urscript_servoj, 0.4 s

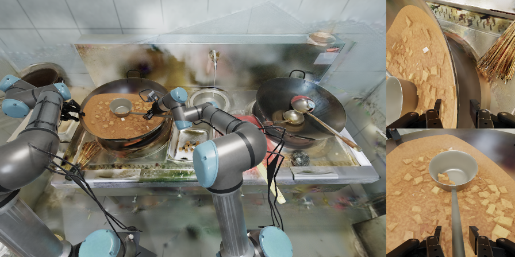R joints 111 -55 82 -152 -58 147, 647 241 215, 26 67 -69, 91 -40 -5, 44. L joints 115 -65 76 -101 -119 2, 600 594 253, 20 -44 -88, -35 80 -48, 45. Camera -75 -14 965, 63 -1 -77, -2 -100 0
servoj([1.9421, -0.9586, 1.4383, -2.6602, -1.0102, 2.5659]) # right
rq_move(126) # right
servoj([2.0102, -1.1374, 1.3236, -1.7565, -2.0786, 0.0269]) # left
rq_move(124) # left

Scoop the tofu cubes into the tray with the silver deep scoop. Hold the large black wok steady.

servoj([1.8906, -1.0557, 1.2076, -2.0764, -1.1460, 2.3903]) # right
rq_move(121) # right
servoj([2.0773, -1.1277, 1.0914, -1.4966, -2.0774, 0.1037]) # left
rq_move(27) # left
